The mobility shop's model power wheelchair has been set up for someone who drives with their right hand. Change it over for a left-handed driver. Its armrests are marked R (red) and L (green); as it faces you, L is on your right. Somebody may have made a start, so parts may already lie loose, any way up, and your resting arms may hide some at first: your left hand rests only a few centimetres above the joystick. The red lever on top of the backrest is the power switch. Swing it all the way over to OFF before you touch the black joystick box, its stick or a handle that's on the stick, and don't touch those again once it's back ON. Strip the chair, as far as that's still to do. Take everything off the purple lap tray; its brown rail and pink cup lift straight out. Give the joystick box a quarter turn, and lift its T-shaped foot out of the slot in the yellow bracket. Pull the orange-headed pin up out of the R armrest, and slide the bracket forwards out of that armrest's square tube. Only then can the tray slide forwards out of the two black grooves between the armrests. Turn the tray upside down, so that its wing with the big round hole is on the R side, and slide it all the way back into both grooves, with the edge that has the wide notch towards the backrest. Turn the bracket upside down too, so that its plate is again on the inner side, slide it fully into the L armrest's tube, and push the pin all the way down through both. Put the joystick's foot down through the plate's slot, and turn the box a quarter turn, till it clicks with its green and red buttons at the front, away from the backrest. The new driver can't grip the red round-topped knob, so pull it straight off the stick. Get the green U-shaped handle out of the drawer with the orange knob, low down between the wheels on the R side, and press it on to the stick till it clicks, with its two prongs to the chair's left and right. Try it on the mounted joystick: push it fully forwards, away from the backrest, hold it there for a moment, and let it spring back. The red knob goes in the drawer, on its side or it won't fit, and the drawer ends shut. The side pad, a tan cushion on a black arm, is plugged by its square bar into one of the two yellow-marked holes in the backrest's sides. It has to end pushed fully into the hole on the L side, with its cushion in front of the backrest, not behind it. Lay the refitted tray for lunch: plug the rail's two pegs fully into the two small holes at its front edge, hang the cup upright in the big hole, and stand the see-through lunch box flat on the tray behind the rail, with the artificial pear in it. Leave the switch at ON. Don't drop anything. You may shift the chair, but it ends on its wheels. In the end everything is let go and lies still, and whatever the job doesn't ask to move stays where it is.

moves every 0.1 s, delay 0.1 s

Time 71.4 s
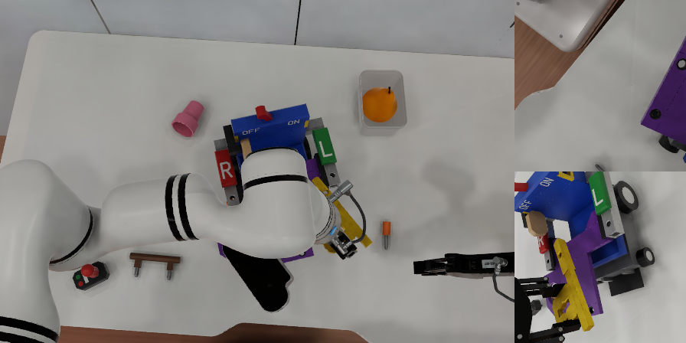C573 R557682270429571503571571497016e619621215 L530685282529595507448510585044e453614272

L503548497505521504490
L500538498503513503490
L500524498502508502490
L502511498501504501490
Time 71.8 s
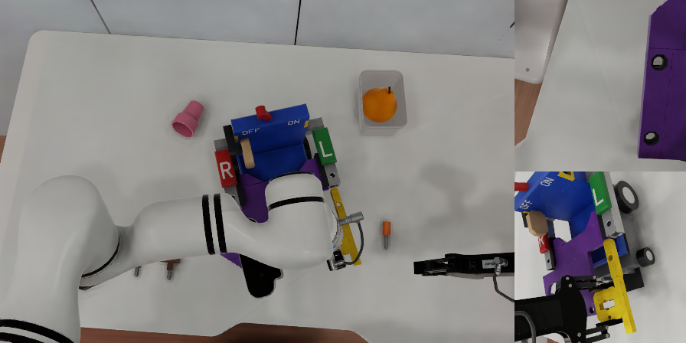C573 R557682270429571503571571497016e619621215 L531700281525597506475500597044e457619269

L500504499
hold
hold
hold
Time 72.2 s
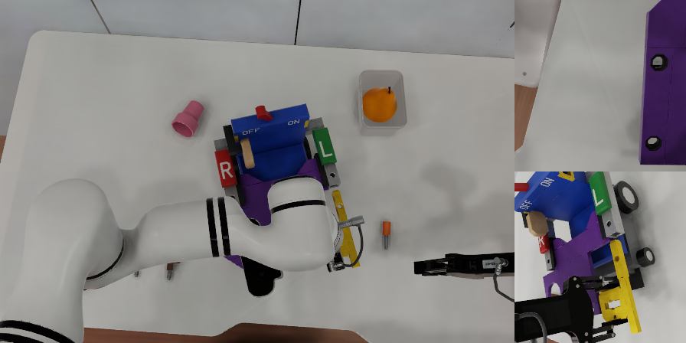C573 R557682270429571503571571497016e619621215 L531702281525597506477499597044e458620269

L500501502499499500490
L500502504
L501502504499499500490
L501501504
L500500505
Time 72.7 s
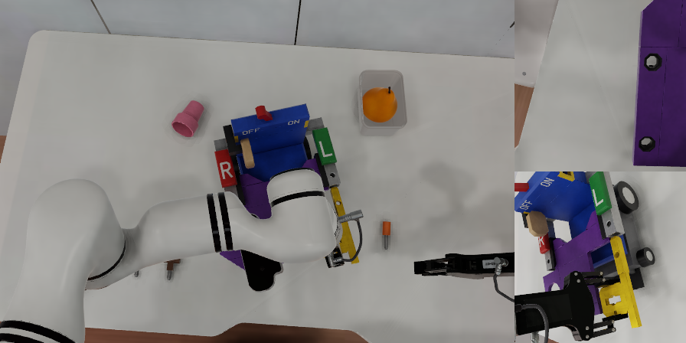C573 R557682270429571503571571497016e619621215 L531703283524597505476501597044e459619269

L499500505e501493503
L499499505e501492503
L498499508
L498500507
